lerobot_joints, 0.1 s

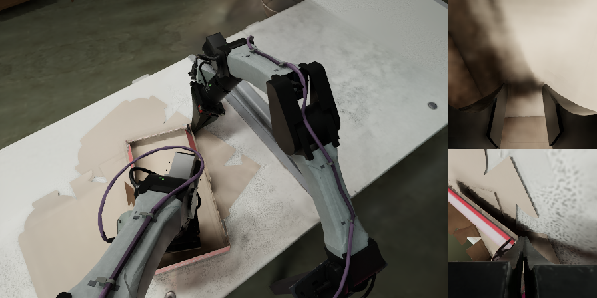R joints -5 146 119 -55 -41 14, 488 -153 21, 17 65 -75, -20 -72 -67, 0. L joints -42 113 74 -55 -10 -111, 253 -3 20, 6 18 -98, 93 -37 -1, 43. Camera 99 -1 685, 39 -25 -89, -54 -84 0
{"right_j1.pos": -4.9, "right_j2.pos": 146.4, "right_j3.pos": 119.5, "right_j4.pos": -54.9, "right_j5.pos": -41.1, "right_j6.pos": 13.8, "right_grip.pos": 0, "left_j1.pos": -41.9, "left_j2.pos": 112.9, "left_j3.pos": 74.0, "left_j4.pos": -55.4, "left_j5.pos": -9.9, "left_j6.pos": -110.5, "left_grip.pos": 50}

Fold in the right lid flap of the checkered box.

{"right_j1.pos": -4.3, "right_j2.pos": 144.7, "right_j3.pos": 120.3, "right_j4.pos": -56.4, "right_j5.pos": -40.7, "right_j6.pos": 16.1, "right_grip.pos": 0, "left_j1.pos": -41.7, "left_j2.pos": 113.6, "left_j3.pos": 73.6, "left_j4.pos": -55.9, "left_j5.pos": -9.4, "left_j6.pos": -110.3, "left_grip.pos": 50}
